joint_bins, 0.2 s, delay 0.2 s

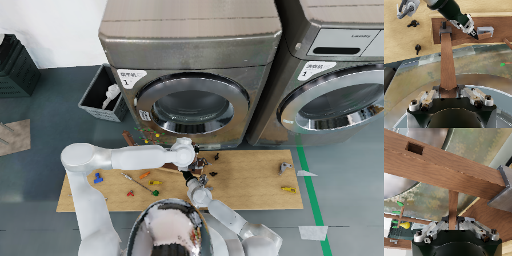R joints -51 70 -23 82 96 16 2, 515 64 221, 83 48 -28, -8 -40 -91, 14. L joints -31 -64 70 -108 36 -11 72, 497 -34 443, 48 -13 -87, 22 98 -3, 30. Camera 41 -41 1491, 47 1 -88, -3 -100 -2

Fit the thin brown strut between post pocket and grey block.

129 127 127 130 126 128 133 0 123 124 134 130 124 130 127 0
